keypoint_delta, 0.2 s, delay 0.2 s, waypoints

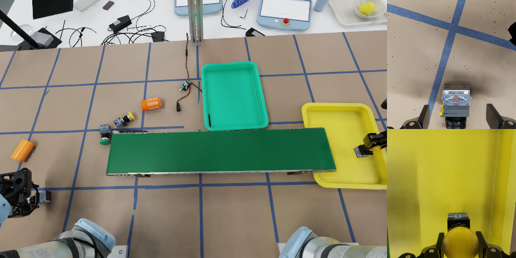R 555 692 234, 0 100 0, 100 0 2, 40. L -600 742 87, 1 100 0, 30 0 -95, 71. Camera 792, -5 91 41, 100 6 0

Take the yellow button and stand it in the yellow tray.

R500513500540501502460501500 L501515500502499496499499505
